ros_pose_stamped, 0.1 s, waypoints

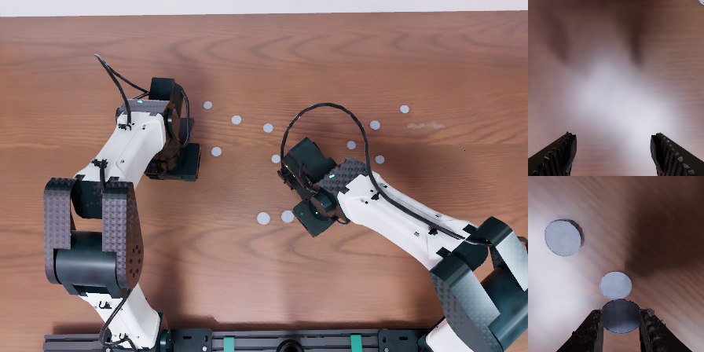R 253 -48 49, 9 8 -99, 64 -77 0, 24. L 336 229 54, -2 0 -100, -7 -100 0, 38. Camera 30 25 906, 33 4 -94, 0 -100 -4
right_pose: {position: {x: 0.2526, y: -0.0477, z: 0.0492}, orientation: {x: -0.939, y: -0.339, z: -0.054, w: 0.022}}
right_gripper: {position: 0.0237}
left_pose: {position: {x: 0.3355, y: 0.2287, z: 0.0543}, orientation: {x: -0.999, y: 0.035, z: 0.012, w: 0.001}}
left_gripper: {position: 0.0384}

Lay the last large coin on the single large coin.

right_pose: {position: {x: 0.2500, y: -0.0474, z: 0.0343}, orientation: {x: -0.939, y: -0.339, z: -0.051, w: 0.020}}
right_gripper: {position: 0.0124}
left_pose: {position: {x: 0.3352, y: 0.2287, z: 0.0542}, orientation: {x: -0.999, y: 0.035, z: 0.011, w: 0.001}}
left_gripper: {position: 0.0394}
